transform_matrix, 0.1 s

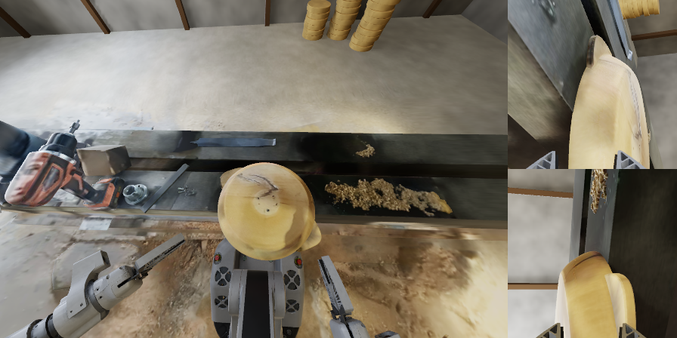R 182 -190 50, 96 19 -22, -21 -9 -97, 37. L 223 236 69, 67 -66 -34, 17 -31 94, 37. Base. Camera 215 3 563, 45 4 -89, 4 -100 -2
right matrix: 0.206 -0.206 0.957 0.182 -0.978 -0.089 0.191 -0.190 0.046 -0.975 -0.219 0.050; gripper: 0.037
left matrix: 0.726 0.172 0.665 0.223 0.681 -0.309 -0.664 0.236 0.091 0.935 -0.342 0.069; gripper: 0.037
base: 0.000 0.000 0.000

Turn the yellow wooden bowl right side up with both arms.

right matrix: 0.167 -0.106 0.980 0.195 -0.986 -0.040 0.163 -0.198 0.022 -0.994 -0.111 0.023; gripper: 0.038
left matrix: 0.727 0.171 0.665 0.223 0.681 -0.312 -0.663 0.236 0.094 0.935 -0.343 0.069; gripper: 0.038
